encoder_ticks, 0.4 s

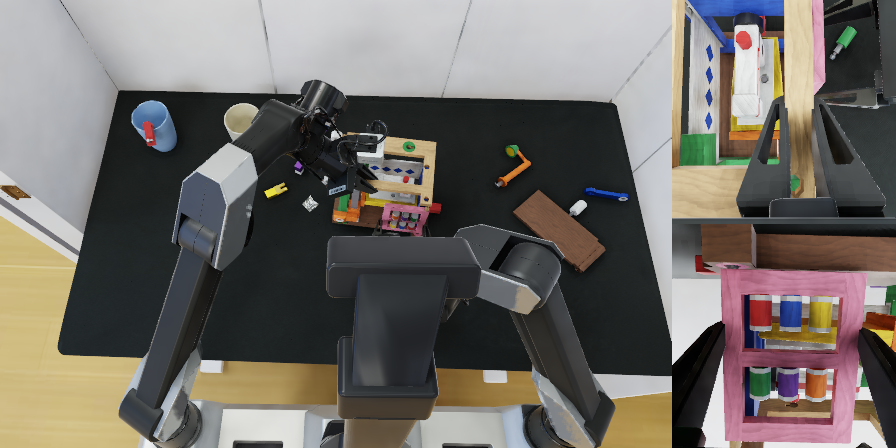R joints 54 126 -41 -53 -56 -151, 345 -79 70, 86 -11 -49, 13 99 1, 83. L joints -31 134 -128 54 -35 61, 384 -13 175, -8 -71 -70, -99 13 -1, 16. Camera -30 40 968, 39 1 -92, 1 -100 -1
2657,3486,1587,1449,1409,331,83,1692,3568,595,2659,1647,2740,16

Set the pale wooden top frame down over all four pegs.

2654,3486,1586,1457,1419,335,42,1685,3568,632,2617,1651,2733,0
